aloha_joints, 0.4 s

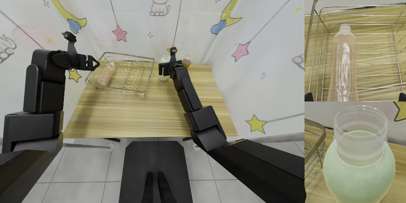R joints -24 2 20 -88 -8 -7 44, 693 -71 144, 89 22 -40, 24 -97 -2, 95. L joints 23 -36 0 98 43 -6 -69, 628 351 213, 76 -17 -63, -22 -98 1, 75. Torso joints 80. Base. Camera 217 26 508, 50 0 -87, -1 -100 0
[0.402, -0.634, -0.003, 1.719, 0.743, -0.100, -1.205, 0.75, -0.427, 0.028, 0.345, -1.532, -0.147, -0.124, 0.768, 0.95, 0.080, 0.000, 0.000, 0.000]

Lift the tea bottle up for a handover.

[0.402, -0.634, -0.003, 1.719, 0.743, -0.100, -1.205, 0.77, -0.358, 0.112, 0.320, -1.694, -0.198, -0.087, 0.829, 1.00, 0.080, 0.000, 0.000, 0.001]
